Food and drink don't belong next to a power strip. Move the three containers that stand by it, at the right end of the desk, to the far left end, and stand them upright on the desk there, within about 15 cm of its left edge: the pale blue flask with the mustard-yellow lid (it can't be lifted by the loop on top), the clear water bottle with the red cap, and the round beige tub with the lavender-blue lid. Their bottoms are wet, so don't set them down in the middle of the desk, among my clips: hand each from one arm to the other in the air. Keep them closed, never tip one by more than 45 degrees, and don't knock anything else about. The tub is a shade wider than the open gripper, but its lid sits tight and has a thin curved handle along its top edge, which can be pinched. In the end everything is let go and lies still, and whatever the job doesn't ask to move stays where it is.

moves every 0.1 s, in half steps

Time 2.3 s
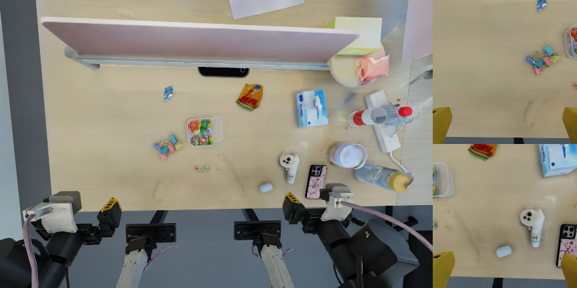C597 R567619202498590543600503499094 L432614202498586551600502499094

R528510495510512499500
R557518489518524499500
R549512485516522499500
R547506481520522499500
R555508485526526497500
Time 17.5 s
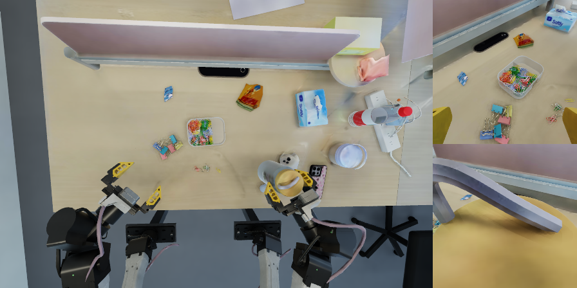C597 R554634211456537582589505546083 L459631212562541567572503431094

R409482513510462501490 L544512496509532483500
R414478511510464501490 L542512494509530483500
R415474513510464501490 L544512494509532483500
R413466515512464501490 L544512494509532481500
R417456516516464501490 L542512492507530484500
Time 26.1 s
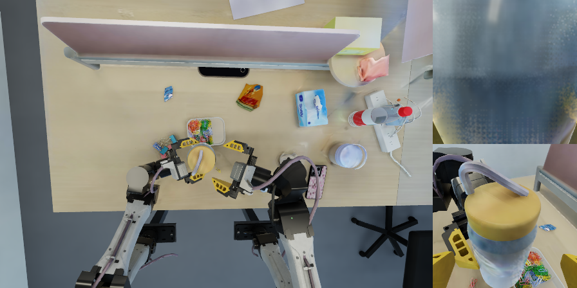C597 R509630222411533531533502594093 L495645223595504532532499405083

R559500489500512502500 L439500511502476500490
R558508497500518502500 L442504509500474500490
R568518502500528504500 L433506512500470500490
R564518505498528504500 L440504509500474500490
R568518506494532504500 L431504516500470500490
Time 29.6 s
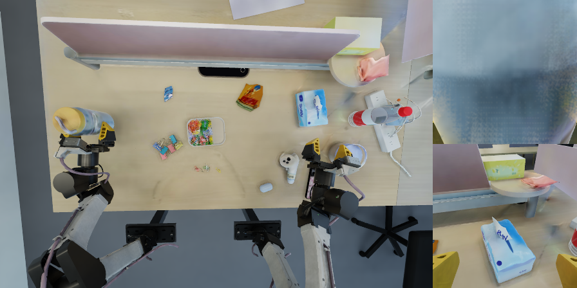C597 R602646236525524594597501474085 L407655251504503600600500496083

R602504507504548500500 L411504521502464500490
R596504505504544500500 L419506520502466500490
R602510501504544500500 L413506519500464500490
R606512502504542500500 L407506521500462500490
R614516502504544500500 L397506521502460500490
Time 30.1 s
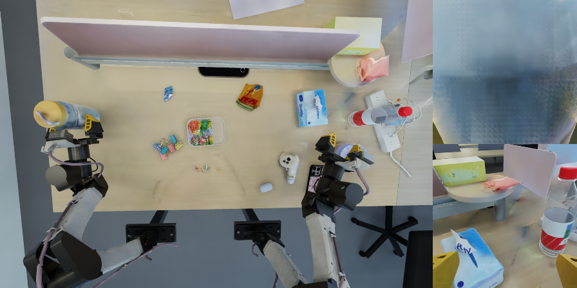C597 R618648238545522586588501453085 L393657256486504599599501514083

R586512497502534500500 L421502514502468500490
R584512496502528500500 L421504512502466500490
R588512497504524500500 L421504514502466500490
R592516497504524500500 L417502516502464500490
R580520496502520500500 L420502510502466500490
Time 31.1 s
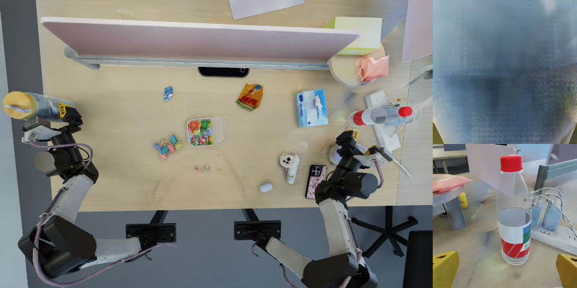C597 R640653238561521576578500438085 L372660262458504591591501542083

R536508498 L462494502502484502490
R534508500 L464494502504486502490
R532508500 L464496502504486502490
R530508500 L466498500502486500490
R524506501 L474496499502488500490
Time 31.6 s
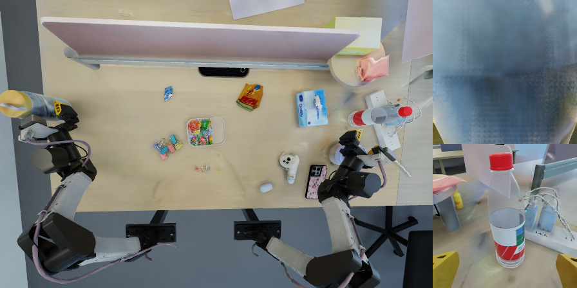C597 R644654238562521576578501437085 L369661263454504589589501546083

R520506501 L478492497502490502490
R518504501 L482492499504492502490
R518504499 L484492499504492502490
R518504499 L484492499504492502490
R518504499 L484490499504492502490
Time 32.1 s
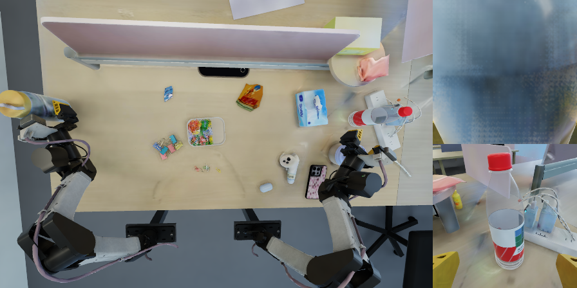C597 R644654238561521576578501437085 L368661263453504588588501547083

R514504499 L486490499504494502490
R508502500 L490492499
R504500500 L494496498
hold
hold
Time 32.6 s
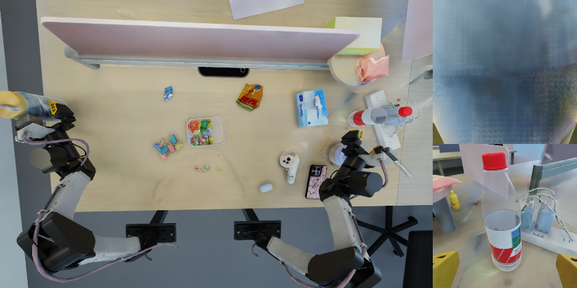C597 R646655238562520576577501436085 L366660263450502587587501550083

hold
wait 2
R519502523 L502518500
R538504544 L502536500
R551510559 L502554500
R536514540 L502548500496500496490
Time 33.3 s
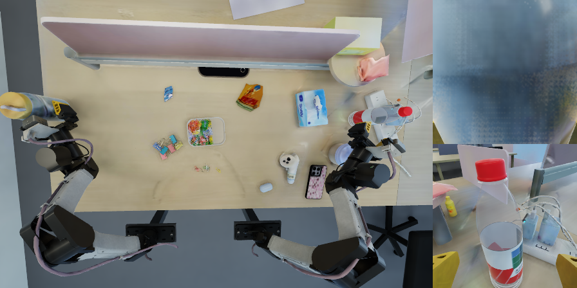C597 R652655246562519576577501436085 L366665263450502587587501550083

R532514536 L502542500
R532512536 L502528500
R532512536 L502528500
R526516531 L502530500
R515514517 L502522500
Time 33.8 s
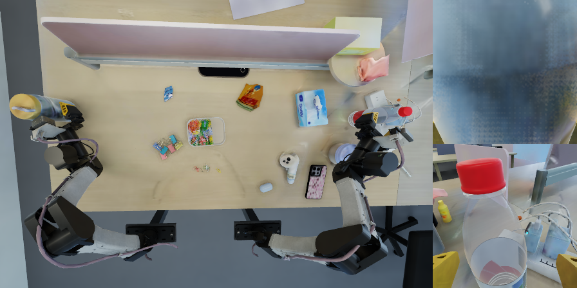C597 R659656253563519576577501436085 L366672263450503587587500550083

R513512515 L502512500
R511512513 L502504500
R513514515 L502502500
R511516513 L502506500
R511516511 L502508500
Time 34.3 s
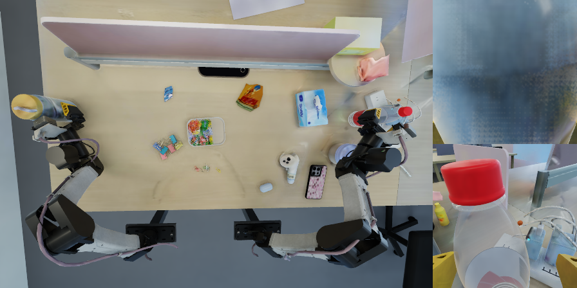C597 R662656257563519576577501436085 L366672263450502587587500550083

R511514511 L502510500
R511514511 L502508500
R506512508 L502506500
R502514504 L502504500
R500512500 L502504500
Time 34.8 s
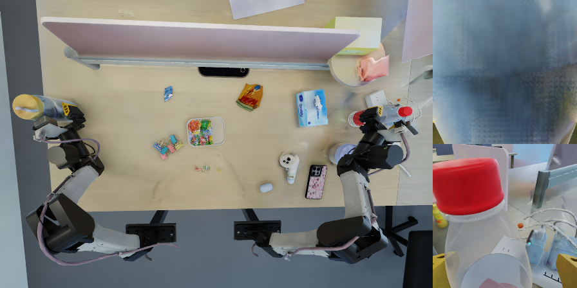C597 R663657258563519576577501436085 L366673263450502587587500550083

R500512500 L502504500
R498512500 L502504500
R498512500 L502504500
R500510500 L502504500
R500508500 L500504500
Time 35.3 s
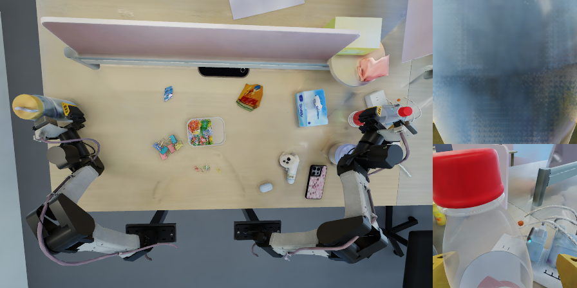C597 R663658258562520576577501436085 L366673263450502587587500550083

R500504500
hold
hold
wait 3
R500498500500502500469 L502504500498500500514
R500498500500502500469 L500504500498500500512
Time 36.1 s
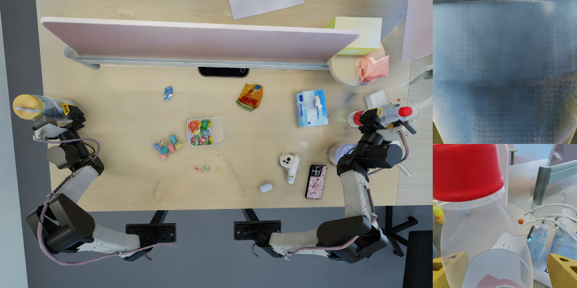C597 R663659258562521575577501436065 L366672263450501587587500550089

R498498500500500500485 L500504498498500500509
R498498500500500500493 L504518494494500496500
R498498500500500500493 L506520494494500496500
R498498500500500500493 L506520494494500496500
R498468500 L511514479492500496500
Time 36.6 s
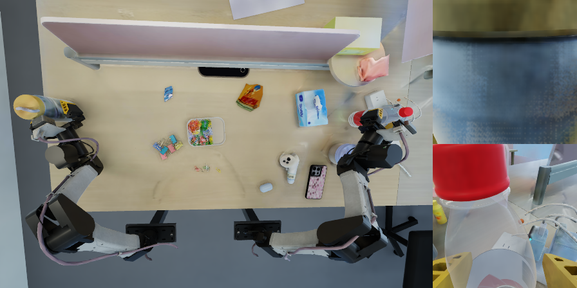C597 R663659258562521575577501436061 L366672263450501587587500550093

R498438500 L520510465492500496500
R498410498 L526494457494500496500
R498406496506502496490 L518470469
R498378498510500491490 L515454473504502504500
R498358498511500489490 L516460471502502502500
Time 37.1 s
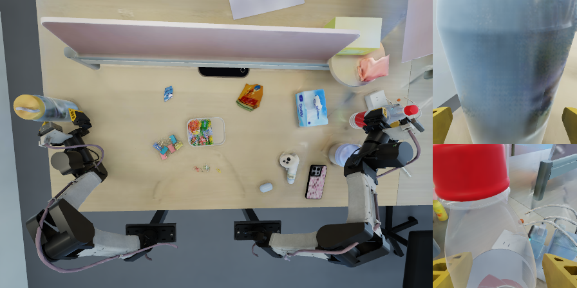C597 R663655259561529574577501436061 L370675256450507586587500550093

R498340496513500489504 L520468465
R496358496515500487500 L515468477
R496390496513500487500 L507472488
R478406491510494491500 L511472483502502502500
R463406488506490494490 L519472475500504502500
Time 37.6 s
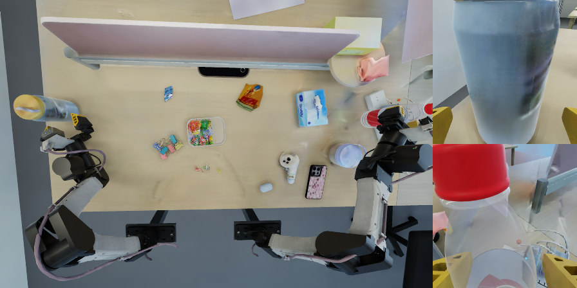C597 R663642259561527575577501436061 L372674252450510586587500550093

R435400483510480491490 L532464468502510502500
R415402478511472489504 L544460468502516502500
R397432477508466492500 L552462467502522502500
R415460488504470494500 L543466478502520502500
R411476491502468496500 L549466483502526504500
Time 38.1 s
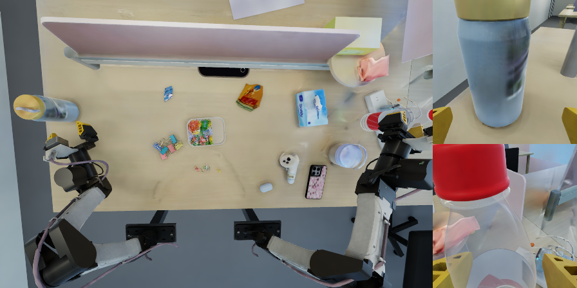C597 R652631255551523583585503447061 L379670246456511589590499544093

R401480489502466494500 L557468485502530504500
R389476484504462494500 L569468484504536504500
R407466489506468492500 L558470491504530506500
R407466487506466492500 L559472489504532506500
R401474483506464492490 L563470487502534506500
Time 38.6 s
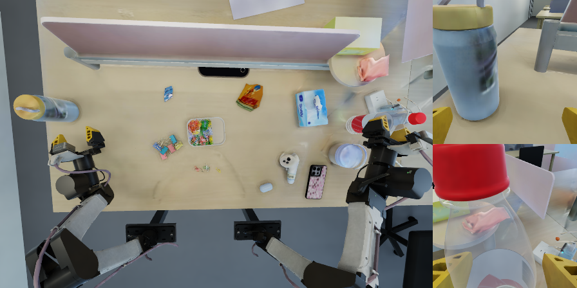C597 R637631253535523591593504463061 L388667243470510595595499530093

R389480480504460494490 L573468484504538504500
R405476485506468494504 L559470489504532506500
R405474485506468492500 L561476487502532504500
R399480481506466494500 L567476482502534504500
R389484478504462494490 L575472480502538504500
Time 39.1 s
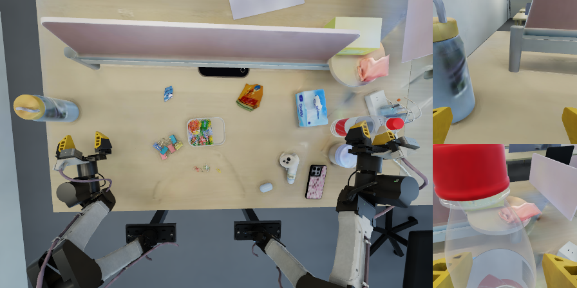C597 R621631250518523596598505480061 L398663240487509599599499513093

R409482481506468494490 L561478485502532504500
R407480481506466492504 L565480485502534504500
R401486477504464494500 L569482482502536504500
R388488474504462494500 L577478478502540504500
R407488477504468494500 L565480483502532504500
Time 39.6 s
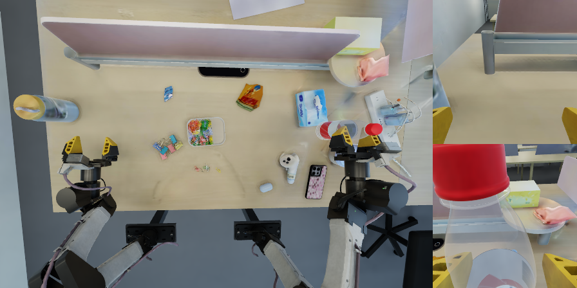C597 R605629248500521598600504499061 L407659237504508600600499496093

R407492477504468496500 L567480480502534504492
R403498475502466496490 L573482480502536502492
R390500472502462496490 L583478478502540502495
R409494475504468496504 L573482480504534504500
R410494473504468496500 L573480480504536504500
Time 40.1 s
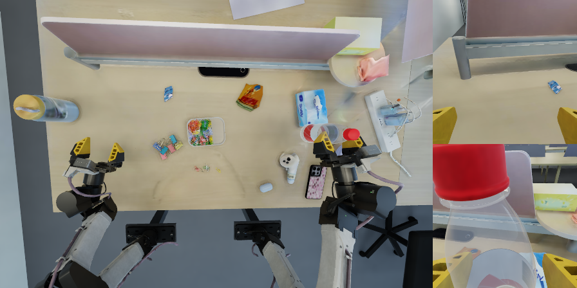C597 R590628245482520596598504517061 L417657234520507598598498480086

R404498469502466496500 L575482478502538504500
R390500466502462496500 L583478476504540504500
R410498471504468496490 L571480476504534504500
R412498471504468496504 L573484476502534502500
R408502469502468496500 L575484474502536502500
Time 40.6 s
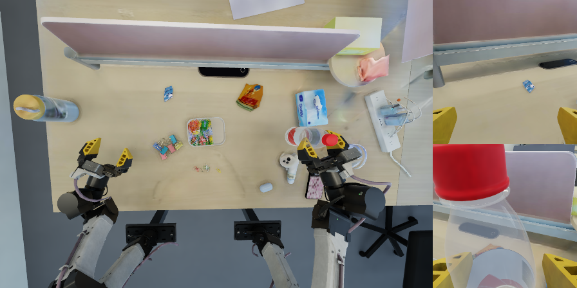C597 R575628242465520592594505534061 L426654232537507593593498463086

R394504466502462496500 L583480472504540502500
R414500468504470496490 L567484474504534502500
R416500466506470498490 L569486472504534502500
R410502465504468498504 L573486470502536502500
R396502463504462498500 L580482468504540502500
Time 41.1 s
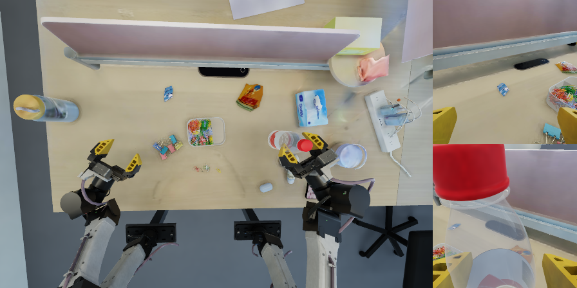C597 R559628239449520584586504551061 L437651229553506585585497447086

R418500466504470498500 L565482473506534504500
R420502464504470498490 L565482473504534502500
R414506463502468498490 L569480470504536502500
R400506461502464498504 L575472470508540504500
R422504464504470498500 L559472477510532503500
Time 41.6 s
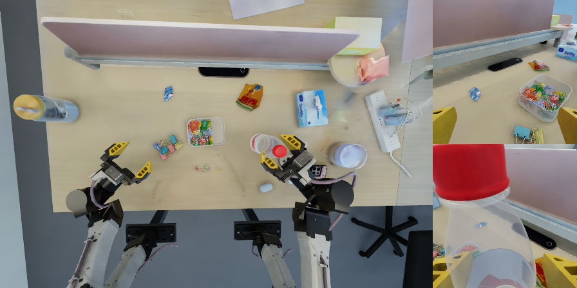C597 R542628236434520572574505567061 L448650225567507574574496433086

R424502464504470498500 L559470477510534503500
R418502462504468498490 L563466479510536501500
R402502459504464498504 L571460476512540503500
R426500466506472498500 L555464479512532503500
R428498468506472500500 L555464477514532503500
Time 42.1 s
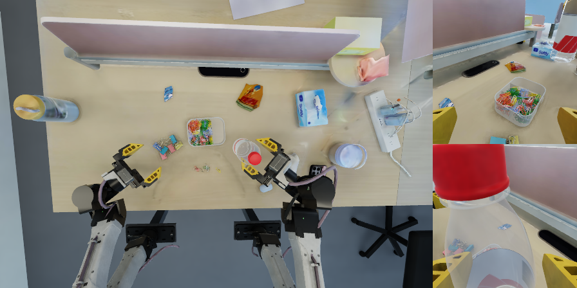C597 R527628232422520560561504579061 L457647221579506561562495421086

R422500468504470500490 L559462477512534501500
R408500467504464500490 L569462474512538501500
R429500474504470500504 L553464479512532501500
R433496478506472500500 L553464477512532501500
R433490478506472500500 L551466477512532501500
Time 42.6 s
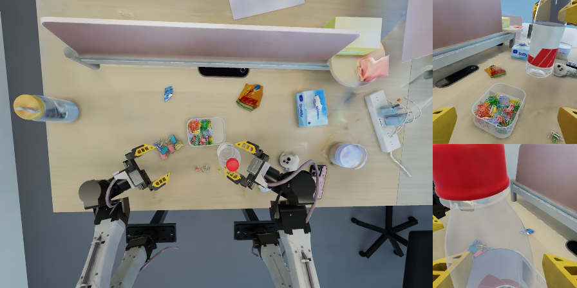C597 R513629228413520545547505588061 L467645219588506547548494412086

R429490476506470500490 L553464477514532501500
R439492479506474500490 L547464477514530499500
R459492482506482500504 L533470482512522499500
R465494484506484500500 L527474483510520499500
R467492486506484500500 L525476485508518500500
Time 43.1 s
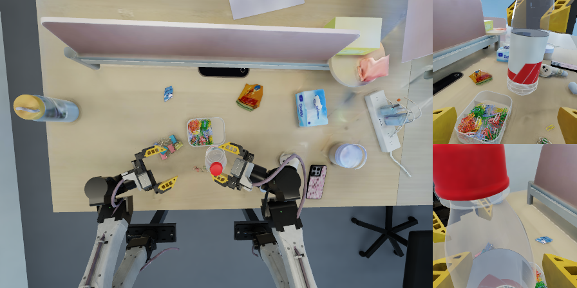C597 R503629225408520535536505593061 L473643217593505537538496407086

R467492486506484500490 L527474485510518499500
R471494486506486502490 L525476487510518499500
R473492485506486502504 L523476487510518499500
R473492485506486502500 L521476489510516499500
R473490487508486502500 L521480487508516500500
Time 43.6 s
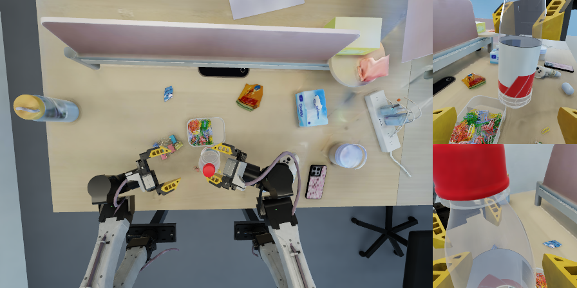C597 R499630224407521530531506595061 L476641216595504532532496405086

R475490487508486502490 L519482487508516500500
R481490489506490502490 L515482489508514500500
R487490489506492502504 L512482491510512499500
R489490491508492502500 L510484491508510500500
R491490490508492502500 L510484491508510500500
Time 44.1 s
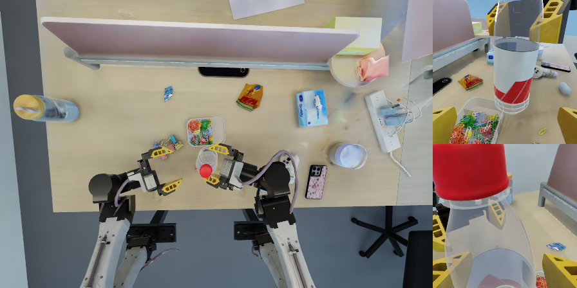C597 R497630224406520527529506595061 L477641215595504530530497405086

R491490490508492502490 L510484491508510500500
R491490490508494502490 L508486492506508500500
R492490492506494500504 L506492494504506500500
R496494494 L502494496
R498494496 L502496498
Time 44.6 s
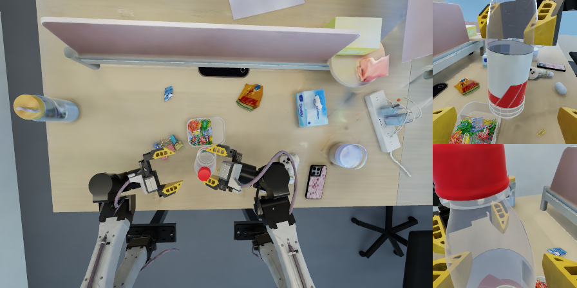C597 R496628223405519525526503596061 L478639214597503526526499403086

R500500498500500500490
hold
R500502498498500500504
L527502511
L555506521
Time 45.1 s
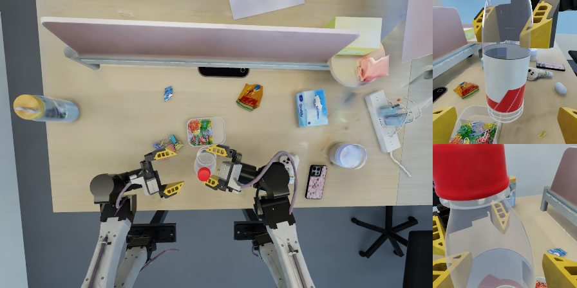C597 R496628223405519525526502597061 L481638214597502523523504403086

R500500498500500500490 L570516530494496500500
R500502498 L552528537484490499500
R500500498500500500504 L540528540484486499500
R502502500 L536524538486486499500
L536522534488488501500
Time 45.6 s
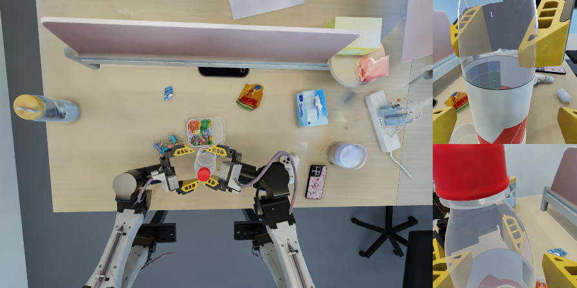C597 R496628223405519525526502597061 L493639216598502521520505402086

L530522532488488501500
R502502500498500500490 L522520531490488501500
R502502500 L518520529490488501500
R500500500500500500504 L515520527490488501500
L513518525490490501500
